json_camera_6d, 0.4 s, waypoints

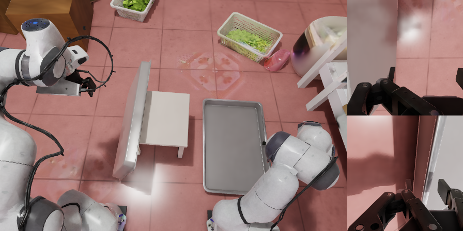R 557 173 1291, -54 0 84, -80 -30 -51, 44. L -375 -84 869, -3 46 89, -100 -5 -1, 88. Camera 1259, 3 -45 -89
{"right": {"position": [0.557, 0.173, 1.291], "rotation": [-0.250, 0.954, -0.166, -0.804, -0.300, -0.514], "gripper": 0.044}, "left": {"position": [-0.375, -0.084, 0.869], "rotation": [-0.044, 0.886, -0.461, -0.999, -0.054, -0.008], "gripper": 0.088}}

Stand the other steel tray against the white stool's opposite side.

{"right": {"position": [0.556, 0.174, 1.288], "rotation": [-0.256, 0.952, -0.167, -0.800, -0.306, -0.516], "gripper": 0.044}, "left": {"position": [-0.387, -0.079, 0.869], "rotation": [-0.044, 0.891, -0.451, -0.999, -0.052, -0.005], "gripper": 0.088}}
